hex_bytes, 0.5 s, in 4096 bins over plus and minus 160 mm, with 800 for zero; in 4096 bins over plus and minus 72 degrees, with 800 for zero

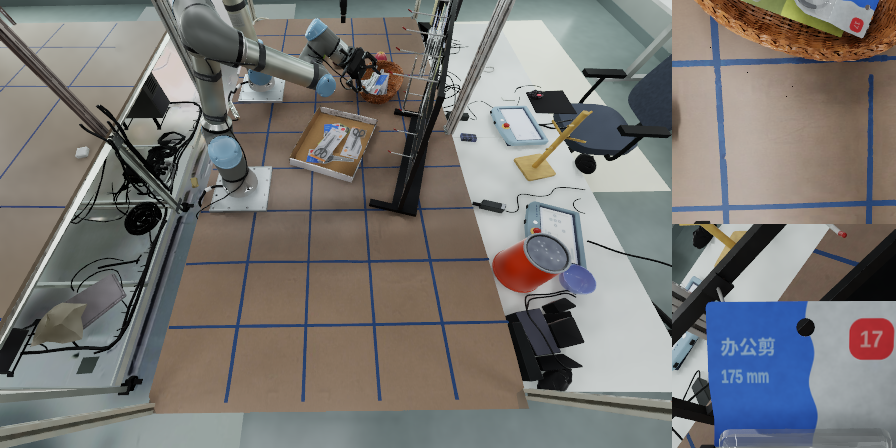R 151 704 1067, 76 65 -7, -56 59 -58, 82. L 26 643 1484, 0 100 0, 1 0 -100, 87. Camera 997, -1 87 48, 100 1 0

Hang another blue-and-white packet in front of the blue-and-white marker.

ACE4BA7298C999A5E987B800800800800800800010
